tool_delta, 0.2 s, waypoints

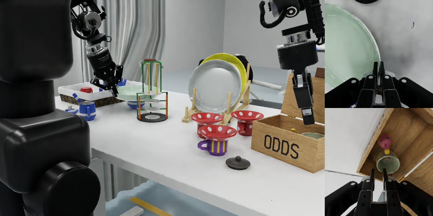R 318 199 662, 23 97 -11, 44 0 90, 17. L -168 236 1096, 30 92 24, -72 38 -58, 6. Camera 304, 0 26 97, 100 0 0

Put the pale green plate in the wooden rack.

R498499500500500501501 L501503500499500500494
